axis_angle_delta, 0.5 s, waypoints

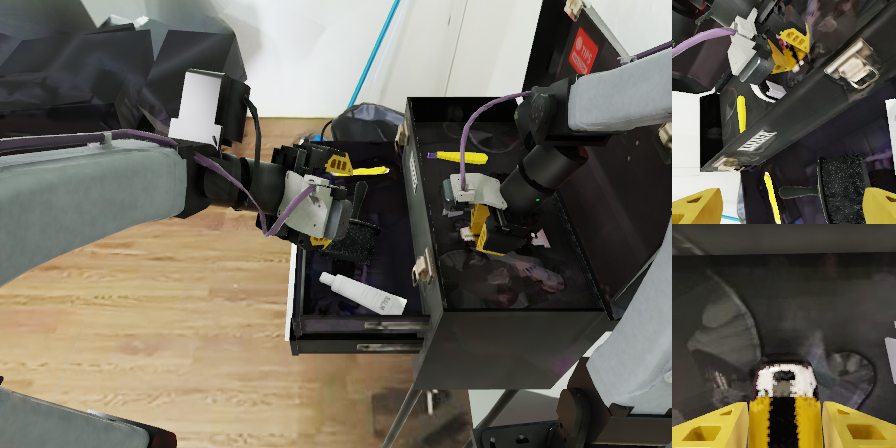R 308 -215 22, 3 33 -94, 100 -9 -1, 33. L 286 8 150, 20 -83 -52, -64 30 -71, 65. Camera -79 45 563, 62 -6 -78, -10 -100 0

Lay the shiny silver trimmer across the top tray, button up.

right position: 0.0 0.0 0.0; rotation: 0.13 0.99 0.00 0.1; gripper: 4.7
left position: 0.0 0.0 0.0; rotation: -0.45 -0.88 0.17 0.1; gripper: 6.6
